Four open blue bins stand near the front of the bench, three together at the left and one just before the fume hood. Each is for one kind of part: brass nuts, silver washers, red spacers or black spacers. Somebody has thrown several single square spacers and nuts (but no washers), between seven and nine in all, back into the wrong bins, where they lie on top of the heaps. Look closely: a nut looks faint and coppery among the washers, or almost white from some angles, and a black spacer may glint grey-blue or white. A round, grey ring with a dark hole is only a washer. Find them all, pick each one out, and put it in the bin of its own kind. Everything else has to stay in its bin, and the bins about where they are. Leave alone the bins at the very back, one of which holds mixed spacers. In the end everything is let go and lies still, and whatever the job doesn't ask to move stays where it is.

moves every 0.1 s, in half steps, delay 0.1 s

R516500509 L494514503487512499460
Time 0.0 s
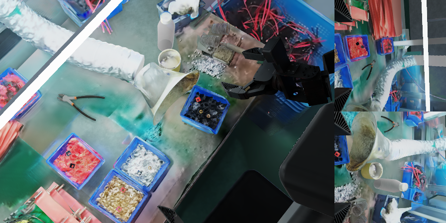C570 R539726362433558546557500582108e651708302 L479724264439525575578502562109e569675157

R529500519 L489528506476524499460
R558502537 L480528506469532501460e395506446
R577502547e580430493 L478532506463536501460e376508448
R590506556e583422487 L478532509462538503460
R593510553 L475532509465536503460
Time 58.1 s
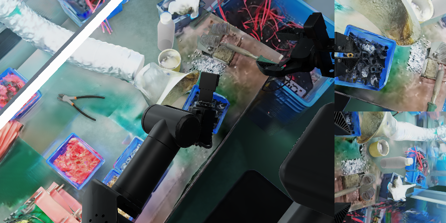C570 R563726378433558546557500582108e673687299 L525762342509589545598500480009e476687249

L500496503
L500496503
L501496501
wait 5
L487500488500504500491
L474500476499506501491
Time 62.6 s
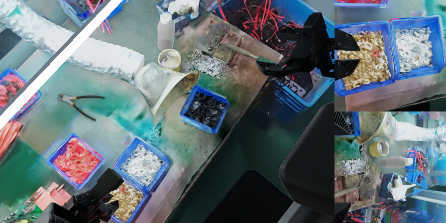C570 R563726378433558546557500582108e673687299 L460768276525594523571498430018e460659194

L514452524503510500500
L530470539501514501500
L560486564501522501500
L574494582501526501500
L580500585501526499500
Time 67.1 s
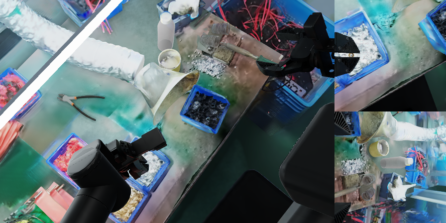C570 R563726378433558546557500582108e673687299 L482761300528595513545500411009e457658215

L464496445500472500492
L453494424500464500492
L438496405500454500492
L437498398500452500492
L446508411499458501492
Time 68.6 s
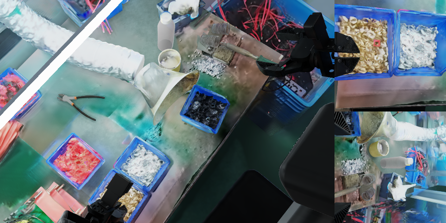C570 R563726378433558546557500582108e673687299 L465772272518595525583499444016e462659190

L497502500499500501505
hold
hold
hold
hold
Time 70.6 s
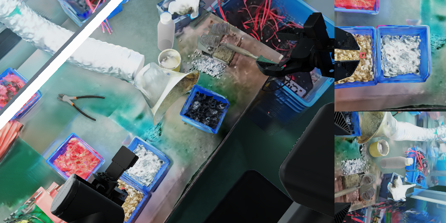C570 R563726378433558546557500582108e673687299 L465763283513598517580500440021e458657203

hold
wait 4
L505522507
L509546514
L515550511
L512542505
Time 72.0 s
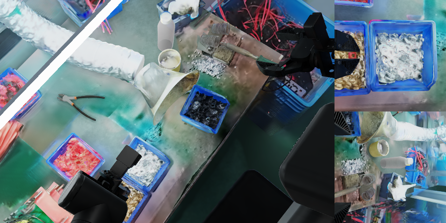C570 R563726378433558546557500582108e673687299 L466774286512598517581500441012e458662208

L504502496500502497489
L504502496500500500489
L506502497500500500489
L503484494
L498466490
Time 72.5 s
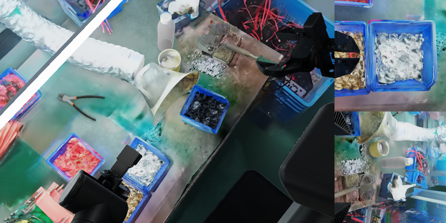C570 R563726378433558546557500582108e673687299 L467773285513598516580499440012e458661207

L488440492
L483422492
L487446499
L490478505
L496496502
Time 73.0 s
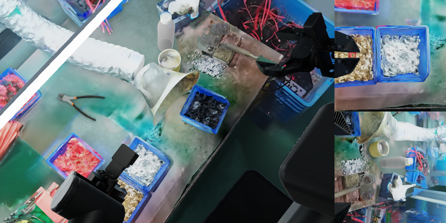C570 R563726378433558546557500582108e673687299 L465762283513598516580499440012e457656203

L496498502
L496498502
L496498502
L496498502
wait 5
L483498509
L467496518501498499490
L434494539
L407494553501496499490
L388496562503494500490
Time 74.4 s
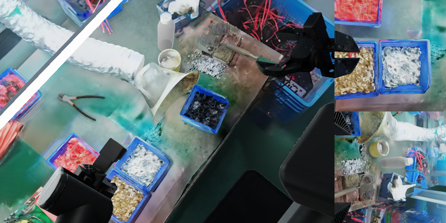C570 R563726378433558546557500582108e673687299 L453761289514598517581499442012e457657208

L384502564504494498490
L404516556
L428528545
L467542530
L487550520
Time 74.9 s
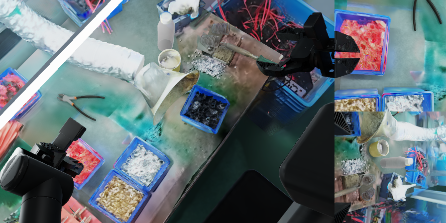C570 R563726378433558546557500582108e673687299 L432765302513597520583500444012e457660222

L500536508
L502518504
L500504503501500499514
L504502504501500499509
L503500503500500500507
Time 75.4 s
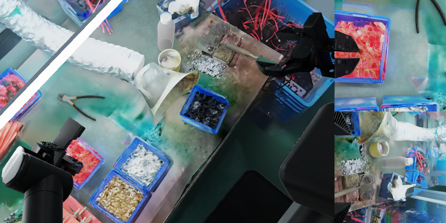C570 R563726378433558546557500582108e673687299 L432769303514597519583500444018e458663226

L503500503
L504502501
L504502501
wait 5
L497482497
L495464493
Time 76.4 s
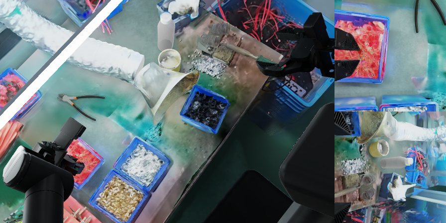C570 R563726378433558546557500582108e673687299 L433769303514597519583499444019e458662225

L490428490500498500530
L488406489500498500530
L489412498501500501523
L492432500501500501509
L497462500
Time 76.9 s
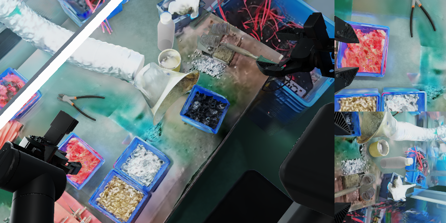C570 R563726378433558546557500582108e673687299 L431751302514597519583499444048e456655220

L496482499
L499494499
L498498496
L498498496
L497498497
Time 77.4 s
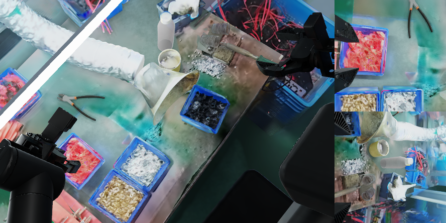C570 R563726378433558546557500582108e673687299 L431749302514597519583499444049e456653219

L497498497
hold
hold
hold
hold
hold
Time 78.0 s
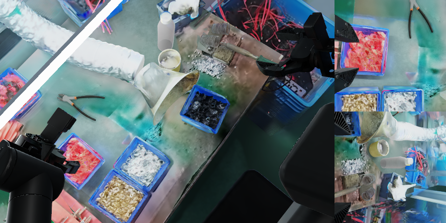C570 R563726378433558546557500582108e673687299 L431749301514597519583499444049e456653219

hold
hold
hold
hold
hold
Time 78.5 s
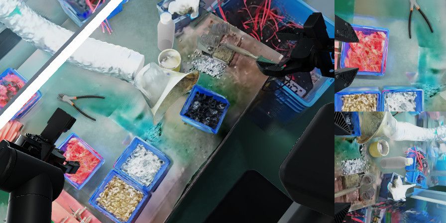C570 R563726378433558546557500582108e673687299 L431749301514597519583499444049e456653219

hold
hold
hold
hold
hold
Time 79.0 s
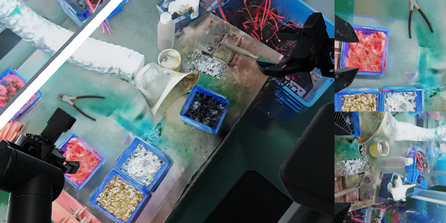C570 R563726378433558546557500582108e673687299 L431749301514597519583499444049e456653219

done
